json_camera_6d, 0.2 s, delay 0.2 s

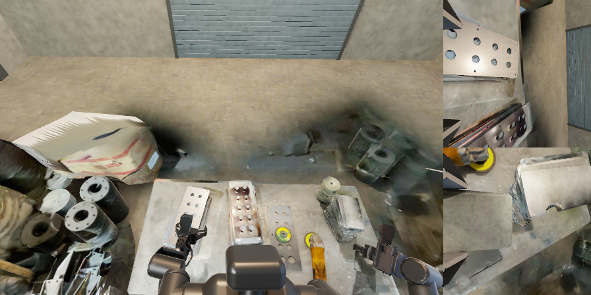R 646 468 1017, 19 30 94, 91 31 -28, 83. L -134 373 1112, 15 -21 97, 99 12 -13, 107. Camera 1264, 0 -65 -76
{"right": {"position": [0.646, 0.468, 1.017], "rotation": [0.373, -0.904, 0.210, 0.908, 0.310, -0.282], "gripper": 0.083}, "left": {"position": [-0.134, 0.373, 1.112], "rotation": [0.085, -0.970, -0.226, 0.985, 0.115, -0.126], "gripper": 0.107}}

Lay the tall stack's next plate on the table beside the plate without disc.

{"right": {"position": [0.637, 0.558, 1.076], "rotation": [0.091, -0.961, 0.262, 0.995, 0.076, -0.066], "gripper": 0.069}, "left": {"position": [-0.134, 0.373, 1.112], "rotation": [0.085, -0.970, -0.226, 0.985, 0.115, -0.126], "gripper": 0.107}}
